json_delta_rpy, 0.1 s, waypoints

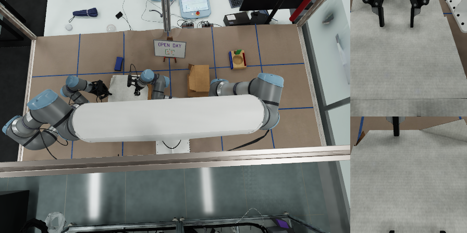R 380 262 155, 4 44 -90, 100 -8 0, 61. L 357 458 150, -4 -57 -82, -100 7 0, 0. Camera -189 -24 1645, 22 0 -98, -6 -100 -1

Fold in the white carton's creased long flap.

{"right": {"position": {"x": -1.7, "y": -0.4, "z": -2.0}, "rotation": {"roll": -0.3, "pitch": 0.1, "yaw": 0.0}, "grip": 0.68}, "left": {"position": {"x": -19.4, "y": 11.1, "z": -30.0}, "rotation": {"roll": 0.2, "pitch": -0.3, "yaw": 0.2}}}
